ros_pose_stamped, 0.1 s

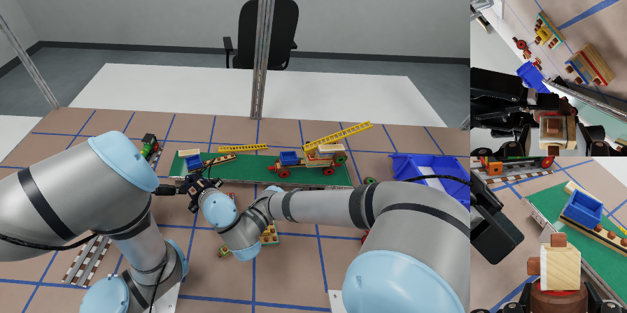R 379 195 162, 64 29 -71, 68 -65 34, 51. L 368 261 176, 18 -95 -24, 61 30 -74, 48. Camera -110 57 897, 67 3 -74, 6 -100 1
right_pose: {position: {x: 0.3792, y: 0.1954, z: 0.1617}, orientation: {x: 0.826, y: 0.417, z: 0.380, w: 0.016}}
right_gripper: {position: 0.0512}
left_pose: {position: {x: 0.3676, y: 0.2607, z: 0.1758}, orientation: {x: 0.205, y: 0.760, z: -0.556, w: 0.266}}
left_gripper: {position: 0.0478}

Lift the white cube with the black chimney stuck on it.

right_gripper: {position: 0.0109}
left_pose: {position: {x: 0.3665, y: 0.2680, z: 0.1778}, orientation: {x: 0.205, y: 0.760, z: -0.556, w: 0.266}}
left_gripper: {position: 0.0477}
